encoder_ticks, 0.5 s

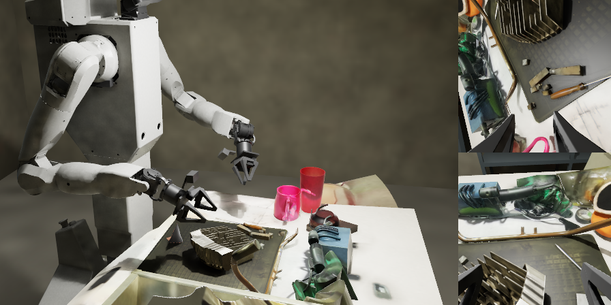R joints 30 -4 -2 126 -5 -27 -1, 447 -247 199, 93 0 -36, 0 -100 1, 89. L joints 2 47 -29 -114 -30 -12 48, 458 99 174, 29 -70 -66, -63 38 -68, 34. Camera 997 -1600 931, -31 88 -34, 94 34 0
2395,1997,2025,3483,1997,1741,2042,89,2074,2579,1720,747,1709,1916,2591,34

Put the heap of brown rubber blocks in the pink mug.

2392,1998,2026,3485,1997,1737,2041,89,2190,2566,1635,777,1647,1803,2703,32
